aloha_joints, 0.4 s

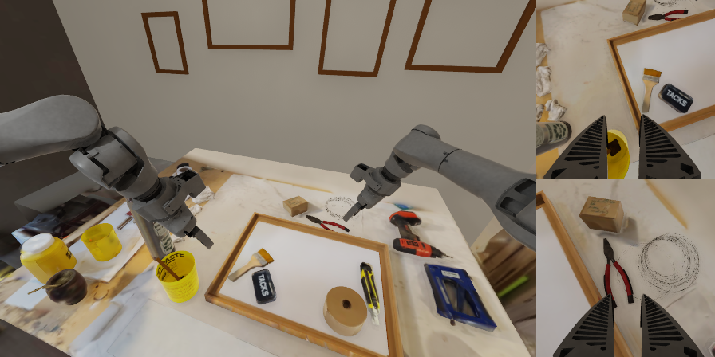R joints 13 -44 -60 -68 23 -63 50, 677 -296 93, 28 21 -94, 62 -78 1, 46. L joints -35 79 83 -127 -120 68 34, 475 209 191, 31 -19 -93, -60 -80 -4, 55. Base. Camera 55 26 661, 84 -1 -54, -1 -100 0
[-0.607, 1.372, 1.440, -2.223, -2.088, 1.190, 0.587, 0.46, 0.232, -0.773, -1.050, -1.180, 0.396, -1.097, 0.867, 0.38, 0.000, 0.000, 0.000]

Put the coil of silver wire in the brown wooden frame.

[-0.607, 1.372, 1.440, -2.223, -2.089, 1.190, 0.587, 0.47, 0.232, -0.773, -1.050, -1.180, 0.396, -1.097, 0.867, 0.38, 0.018, -0.008, 0.020]
